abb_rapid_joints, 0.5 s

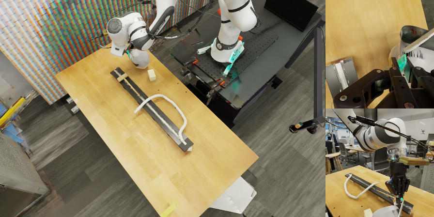R joints -17 25 -11 -113 -21 130 -87, 484 -331 174, -27 -28 -92, -94 29 18, 15. Camera 921 496 1218, -30 -35 -89, -76 65 0
MoveAbsJ [-16.6,25.2,-11.2,-112.7,-21.0,129.5,-87.3], vmax, fine, tool0;
g_MoveTo 14.7;

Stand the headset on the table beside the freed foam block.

MoveAbsJ [-17.3,26.7,-10.7,-111.3,-22.0,129.3,-87.1], vmax, fine, tool0;
g_MoveTo 0.0;
